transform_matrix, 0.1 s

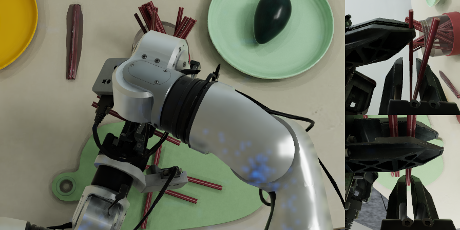R 291 -12 106, -6 -10 -99, 93 -37 -2, 5. L 323 28 103, 94 -35 -2, 7 22 -97, 18. Camera 26 -20 833, 36 2 -93, 0 -100 -2
right matrix: 0.366 0.929 -0.062 0.291 0.923 -0.371 -0.103 -0.012 -0.118 -0.020 -0.993 0.106; gripper: 0.005
left matrix: -0.343 0.065 0.937 0.323 -0.911 0.219 -0.349 0.028 -0.228 -0.973 -0.016 0.103; gripper: 0.018

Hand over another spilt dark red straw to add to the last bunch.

right matrix: 0.368 0.927 -0.065 0.286 0.923 -0.373 -0.094 -0.009 -0.111 -0.026 -0.993 0.106; gripper: 0.000
left matrix: -0.346 0.066 0.936 0.322 -0.911 0.217 -0.351 0.027 -0.227 -0.974 -0.015 0.104; gripper: 0.019
